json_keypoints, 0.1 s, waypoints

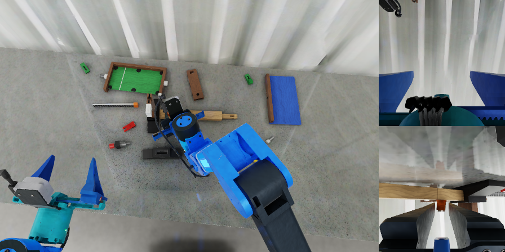R 475 74 35, 75 45 -49, -50 87 3, 21. L 246 236 276, 99 -5 -9, 4 100 -5, 84. Camera 138 -2 750, 38 2 -92, 4 -100 0
{"right": {"points": [385.1, 20.3, 93.1, 485.4, 56.2, 34.2, 464.8, 91.9, 35.4]}, "left": {"points": [126.3, 241.7, 287.0, 247.8, 287.9, 273.3, 243.5, 184.3, 278.7]}}

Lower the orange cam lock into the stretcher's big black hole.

{"right": {"points": [407.8, -5.6, 93.7, 492.2, 60.5, 36.1, 461.7, 87.5, 36.8]}, "left": {"points": [126.3, 241.7, 287.1, 247.8, 287.9, 273.4, 243.5, 184.3, 278.8]}}
